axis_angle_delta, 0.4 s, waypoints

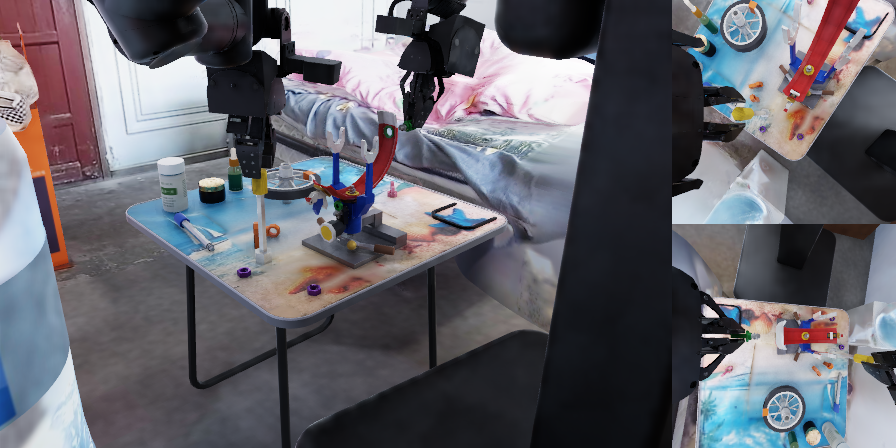R 351 -153 198, -1 25 -97, 100 4 0, 7. L 402 155 167, 1 0 -100, -52 85 0, 33. Camera -349 657 461, 69 -61 -40, -66 -75 0

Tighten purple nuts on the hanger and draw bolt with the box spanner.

right position: 0.0 0.0 0.0; gripper: 0.0
left position: -0.1 0.1 -2.5; rotation: -0.70 0.71 -0.09 0.4; gripper: 3.4
